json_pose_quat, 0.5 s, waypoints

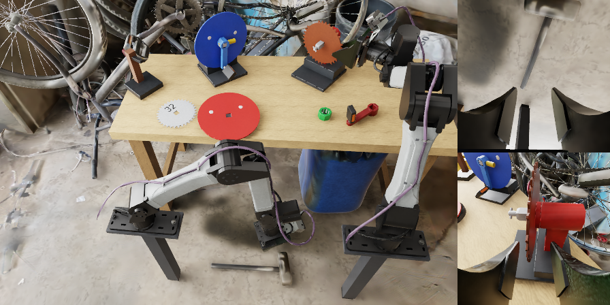R 543 -220 680, 52 85 3, 85 -52 0, 44. L 80 -15 215, 5 -16 -99, -94 -35 1, 49. Camera -410 -17 1332, 61 12 -78, 12 -99 -6
{"right": {"position": [0.543, -0.220, 0.680], "rotation": [0.352, -0.609, -0.339, -0.625], "gripper": 0.044}, "left": {"position": [0.080, -0.015, 0.215], "rotation": [0.051, 0.819, -0.568, 0.066], "gripper": 0.049}}

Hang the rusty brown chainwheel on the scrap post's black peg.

{"right": {"position": [0.543, -0.220, 0.679], "rotation": [0.351, -0.613, -0.332, -0.626]}, "left": {"position": [0.116, -0.018, 0.413], "rotation": [0.237, 0.908, -0.269, 0.219], "gripper": 0.050}}
